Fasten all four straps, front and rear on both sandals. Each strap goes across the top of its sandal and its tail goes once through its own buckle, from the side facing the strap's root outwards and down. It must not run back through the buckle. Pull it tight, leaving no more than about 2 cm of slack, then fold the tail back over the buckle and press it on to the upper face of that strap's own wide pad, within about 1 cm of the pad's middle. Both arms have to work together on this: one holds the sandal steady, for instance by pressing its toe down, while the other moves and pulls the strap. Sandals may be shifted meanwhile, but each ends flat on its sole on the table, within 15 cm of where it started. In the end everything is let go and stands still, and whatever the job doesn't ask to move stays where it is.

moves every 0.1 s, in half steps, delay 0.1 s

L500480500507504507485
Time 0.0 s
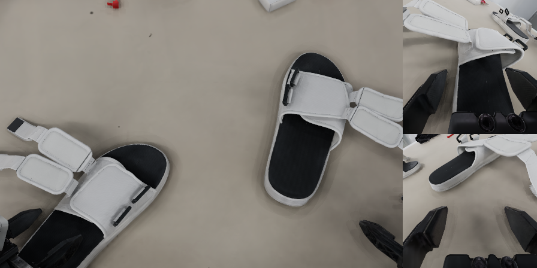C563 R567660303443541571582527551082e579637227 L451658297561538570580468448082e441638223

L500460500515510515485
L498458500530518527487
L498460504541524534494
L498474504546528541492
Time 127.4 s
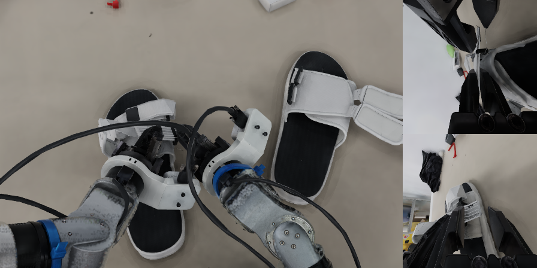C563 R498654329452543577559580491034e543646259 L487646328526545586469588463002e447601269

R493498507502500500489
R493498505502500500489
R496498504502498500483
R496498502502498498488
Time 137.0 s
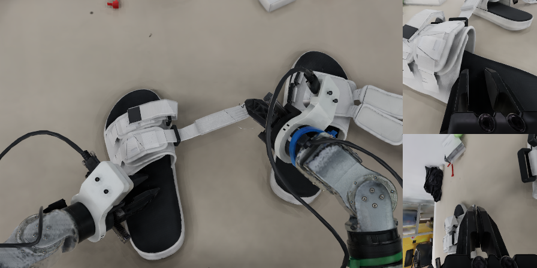C563 R520649339450543575555583489002e554641265 L483659313568544559564503423020e436612255

R508500501 L463568472476492520500
R506500501 L463568472476490520500
R506500501 L463568472476490520500
R506500501 L463568472476492520500
R506500501 L463568472476492520500
R506500501 L463568472476492520500
R494480501507496487499 L463568472476490520500
R482458502513492471499 L463568472476490520500
R470444501518486462499 L463568472476492520500
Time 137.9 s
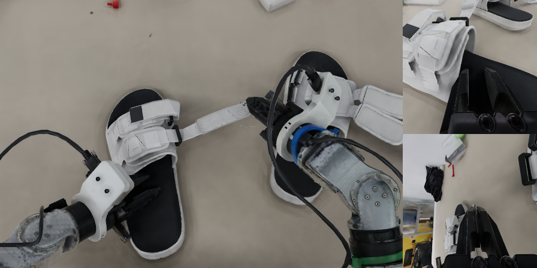C563 R521647339450542576555583490002e555641266 L483659313568544558564503423020e436612255

R462446498518484458499 L463568472476492520500
R456452494518482458499 L463568472476492520500
R453456491518482456499 L463568472476490520500
R449462489516482455499 L463564472476490520500
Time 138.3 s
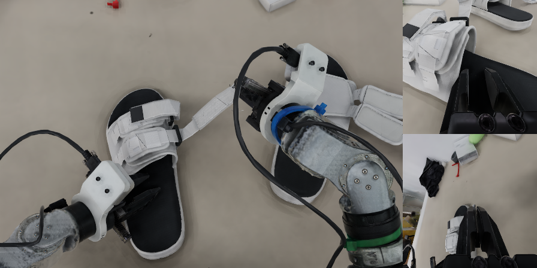C563 R515635341456545577575565505002e553635272 L483659313568544558564503423020e436612255

R447466487516482455499 L463560472476490520500
R445474487514480457499 L464544474476492518500
R443478484514480457499 L466530475476492518500
R443486484512478457499 L463510472478492516500
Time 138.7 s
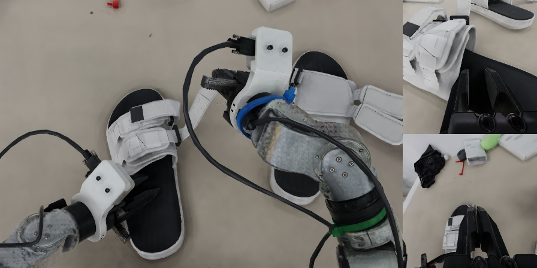C563 R508628340460547578587546517002e550629277 L483659313567546558564503424020e436611255

R443490484512478457499 L463490472483492512500
R445496485512476457499 L454470473489494505500
R445502483512476457499 L452452479496494500500
R463508484507482469499 L471454493
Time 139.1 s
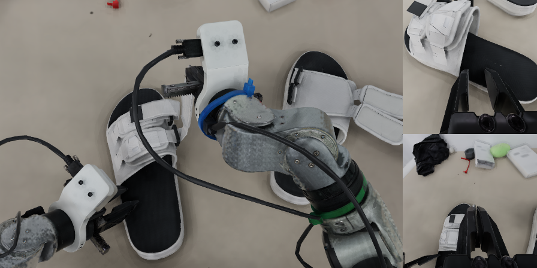C563 R500624338463550578593522530002e545622281 L475658308561558555566501425020e433605250

R463512484505484472499 L466456499507498495500
R461510484507482471499 L448458499509498493500
R461510484507482471499 L441458502511494493500
R465514485507484471499 L435466510513494491500
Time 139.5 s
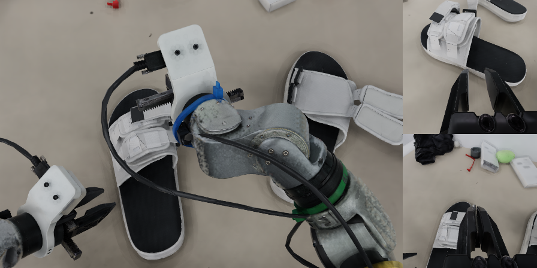C563 R493624336465552578591501540002e541617283 L467651305563555555566499425020e431600244

R462516482505484468499 L428468517513494489500
R464518482505484468499 L421470523513492491500
R467522485505484468499 L420470532515492491488
R467524485505484468499 L420472540515494491488
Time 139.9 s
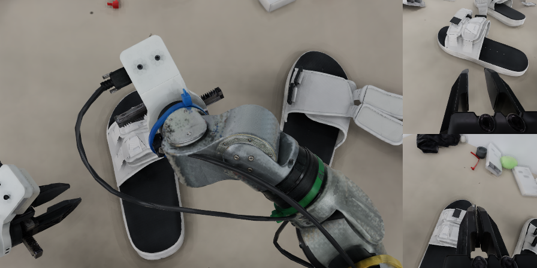C563 R487625334467554578587485547002e536614283 L457648305566548557566498425017e431601242

R469526483505484468499 L419472544515492491494
R468532481506484462499 L441476532513492495500
R466536481508484457499 L464480521510492499500
R470544481509484453499 L481484512506492501500
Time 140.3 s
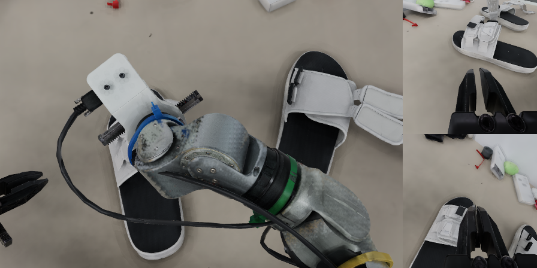C563 R481628332470556577578467553002e531611282 L447646310568542559566498425007e432605246

R475546484509486451499 L487488511504492500500
R483548484509484451499 L489490509504492500500
R491548487509484453499 L489488509504494500500
R499534492505490466499 L493490507
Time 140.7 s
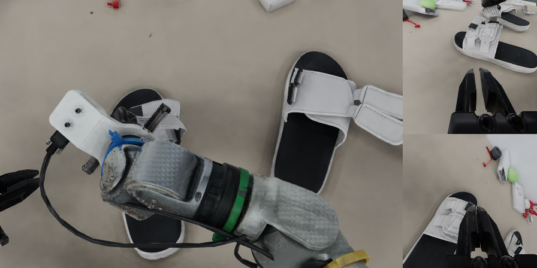C563 R476634329476558578563449558002e524608280 L446645310568542560567499425007e432605246

R501530494505490470499 L493492505
R501528494505488470499 L496496504
R499528494505486470499 L496498502
R500518496504490478499
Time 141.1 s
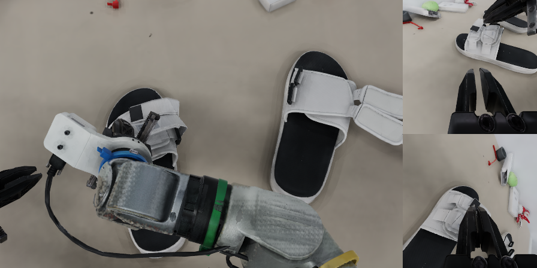C563 R474639327481560578547436561002e520608278 L446644311567541562568500426007e432605246

R502516496504492480499
R502516496504490480499
R504518496504488478499
R504518496506488478499
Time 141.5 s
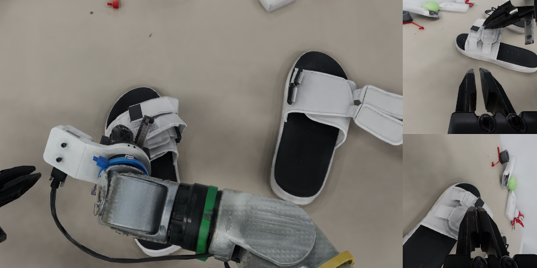C563 R474642327481560578537431562002e519607277 L446644311567541562568500427007e432605246

R502516496506490480499
R502510498504494484499
R502508498501498490499
R502502500503500494499
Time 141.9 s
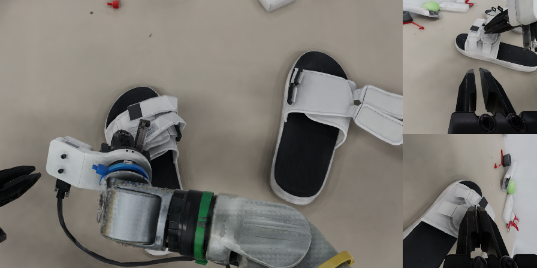C563 R474645326482560577528428563002e518608277 L445644311567541562568500427007e432605246

hold
hold
hold
R504502498
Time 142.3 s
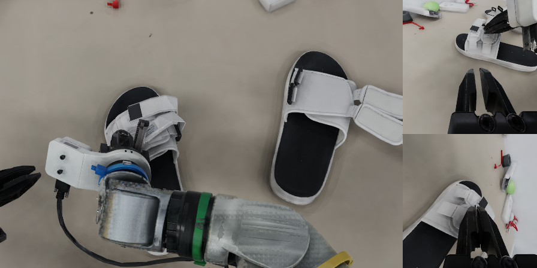C563 R474645326482560578528427563002e518608277 L445644311567541562568500427007e432605246

R504502500
hold
hold
hold
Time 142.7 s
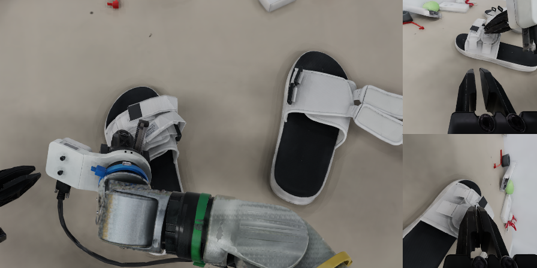C563 R474645326483560578527426562002e518608277 L445644311567541562568500427007e432605246

hold
R506500499500500500514
R510500499500500500505
R508500499
R502498496
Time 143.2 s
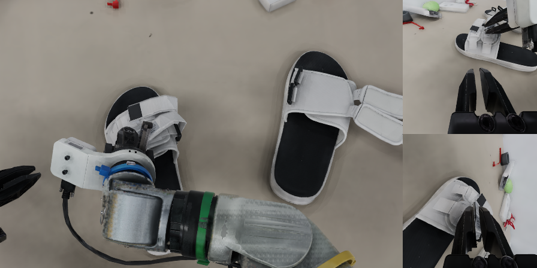C563 R475645327484559579526425561008e519608277 L445644311567541562568500427007e432605246

R499494492498500502510
R499492488498500502511
R500486480498500502506
R501480470
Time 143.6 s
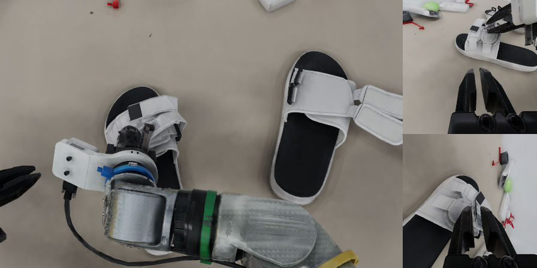C563 R476644326484559579526425561012e520608278 L445644311567541562568500427007e432605246

R504470462
R504462456496498504500
R512462461491496513500
R519466468488496521500e544498522
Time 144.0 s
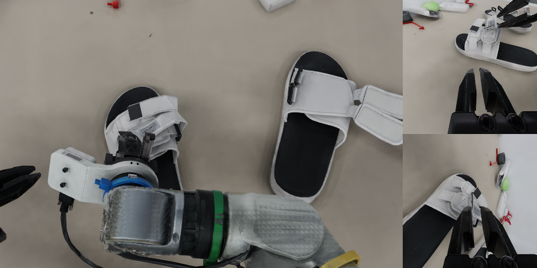C563 R478638320484559579527426561013e523609279 L445644311567541562568500427007e432605246

R528474481482492536505e578502530 L508498503
R530488483475488548505 L516498506498500504500
R529496487475484556506 L543494512491504509500
R527494489474484562500 L567494517485506515500
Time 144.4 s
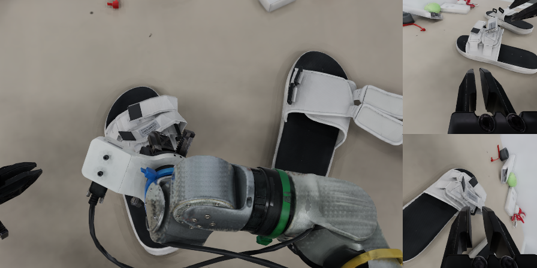C563 R486636319475562574537436567017e534610283 L446643312566541563569501427007e432604246

R529488495478484564505 L590496521478508518500
R527482495480484564500 L602498524476508522500
R524478496482484565505 L608502529476508522500
R526474501482486567500 L607506533480508520500
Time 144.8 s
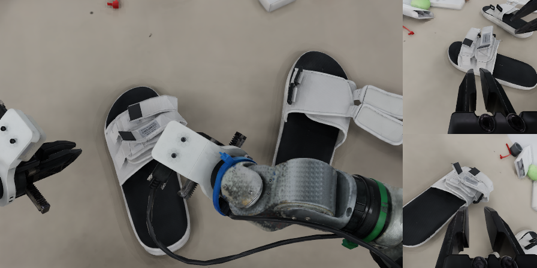C563 R497640319447561559552468579024e558617280 L462639318563553556566501425007e433598250

R530472505482486567505 L567508518487504513500
R533468507482486567500 L527506507493502507500
R517466508492492545500 L506500501e500508500
R505466509502496524500 L510496501e500508500
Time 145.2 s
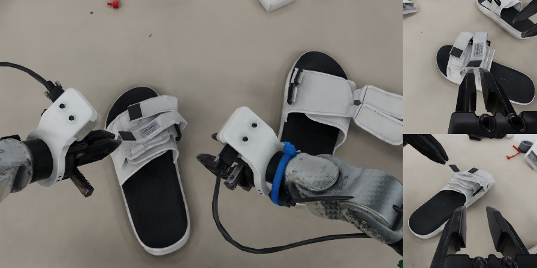C563 R504641320426547547553500585029e572622271 L472640321560562550565499424007e436597256

R494472501505498511500 L510492503
R498482502503500506500 L510492503
R498482502501500506500 L506498499
R498484500501500506500 L504500498
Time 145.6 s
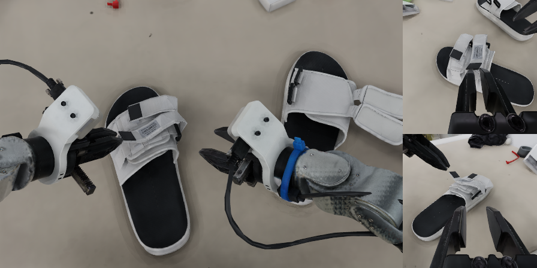C563 R505639320423543547552502585029e573622270 L473640322560562551565500424007e436598256

R498488500
R498492500
hold
hold
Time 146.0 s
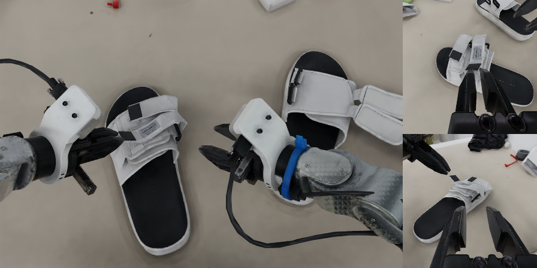C563 R504637321422541547552502585029e573623270 L473639322560562550564500423007e436598256

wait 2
R481516484496500496500 L492502501491500493500
R461532466493500489500 L484504502481498486500
R456540458491498485500 L477502506479496484500
R454544455492498483494 L481504506481496486500
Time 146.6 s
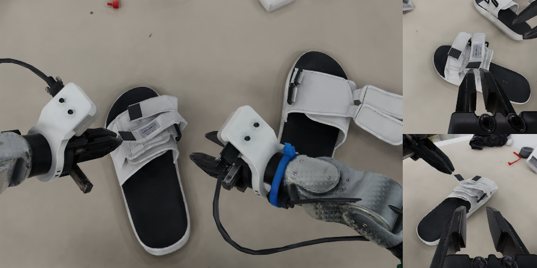C563 R501638319422542547553503585029e571624271 L472640322563563547563495423007e437598257

R452546455492498483494 L487510507485498489500
R457542462491498485500 L489510505489496491500
R466546475495498487500 L492508503492496495500
R469552485495498489500 L494506503
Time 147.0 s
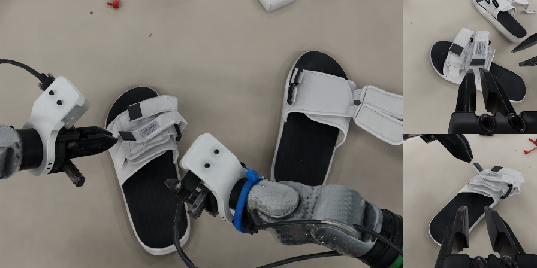C563 R492646311426551544552504585024e564628273 L470642323567562541563483424007e439600260

R472558499499500494500 L500506502
R479562508 L502504504
R489564507 L508506505
R496564500 L514508505
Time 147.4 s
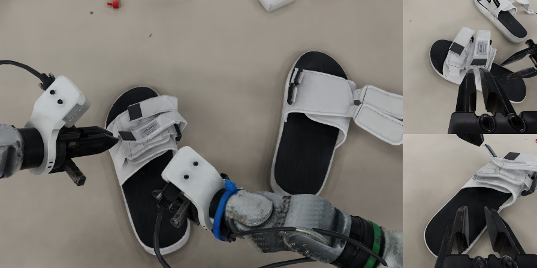C563 R488655311428553543553504584024e560631273 L471643323567562541563482425007e439600261

R498544496 L508506505
R503544490500496496500 L508504503
R510554485497496492500 L508504503
R514560481495496489500 L510504503
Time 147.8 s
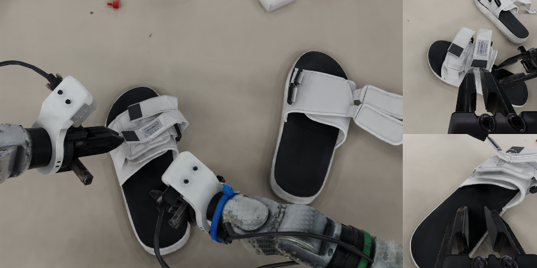C563 R486658313425548546553503584024e560634271 L473644324566563541563482425007e440601262

R518566480491498485500 L510502503
R520566478490498483500 L506500503
R520566478488498483500 L506496501
R520564476488498481500 L508492501
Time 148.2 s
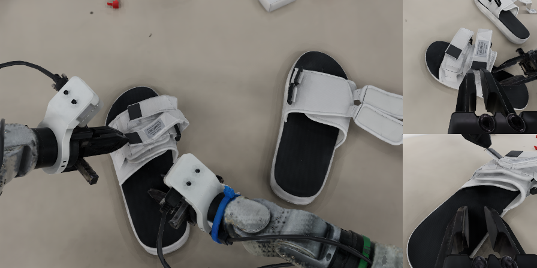C563 R486658313423543546553503585024e560635270 L474645324566563541563482425007e440601262

R520564476486498479500 L512488503
R520564476486498479500 L514486505
R521564474486498479500 L516486506
R521564474486498479500 L512488503
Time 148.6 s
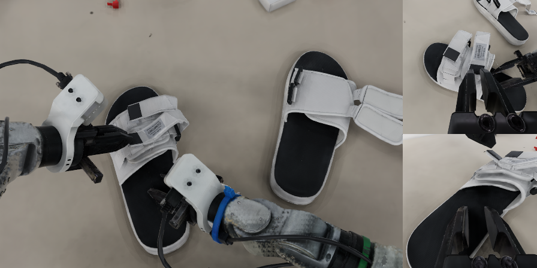C563 R486658313422543546552503585024e560635270 L475644324566563541564481425007e441601263

R520564476486498479500 L506492503
R520564476486498479500 L502494502
R521564474486498479500 L502494502
R521564474486498479500 L502494502
R520564476486498479500 L502494502
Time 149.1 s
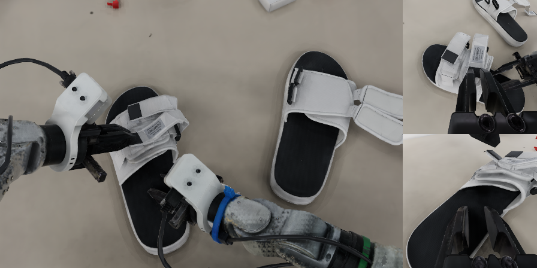C563 R486658313422543546552503585024e560635270 L476643324566563540564481425007e441601263

R520564476486500479500 L500494502
R520564476486498479500 L500496502
R521564474486498479500
R521564474486498479500
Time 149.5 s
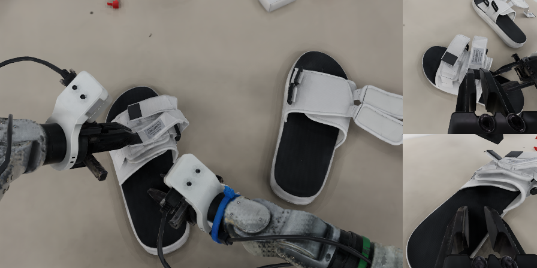C563 R486658313423543546553503585024e560635270 L477643325567562541563481425007e441601263

R521564474486498479500
R521564474486498479500 L500510500510508505500
R521564474486498479500 L500520498517516510500
R521564474486498479500 L500528498517516512500
R521564474486498479500 L502532496511512509500
R521564474486498479500 L501534494506506505500
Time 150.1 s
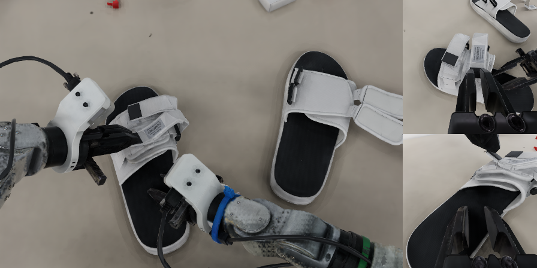C563 R486658313422543546553503585024e560635270 L477645325567561541559489420007e441602263

R521564474486498479500 L497536494
R521564474486498479500 L495528493
R521564474486498479500 L495530491
R521564474486498479500 L493532487
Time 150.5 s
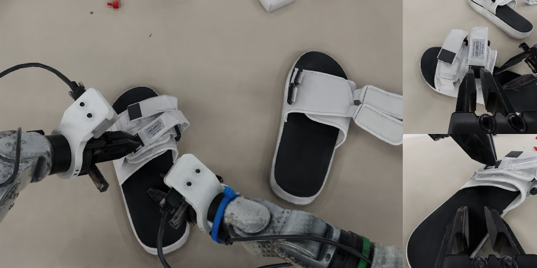C563 R486658313423543546553503585024e560635270 L477648324568560542557492419007e440604263

R521564474486498479500 L493536487
R521564474486498479500 L493536485493502505500
R521564474486498479500 L492540483491500505500
R521564474486498479500 L490544481491500507500
